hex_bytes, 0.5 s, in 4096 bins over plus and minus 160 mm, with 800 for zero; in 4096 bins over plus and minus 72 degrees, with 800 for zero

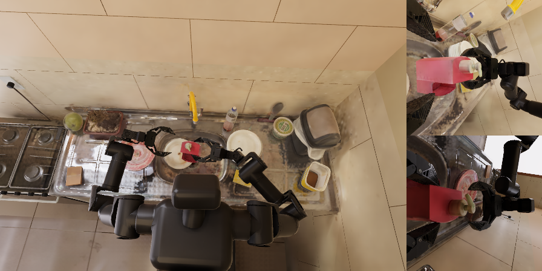R -54 1141 402, -90 32 29, 19 -31 93, 66. L -138 1133 420, 94 33 -9, -20 32 -93, 94. Camera 1337, 0 92 38, 100 0 0

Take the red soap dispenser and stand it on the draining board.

7F97F9801800800800BCC7F88068097FD7FC805000
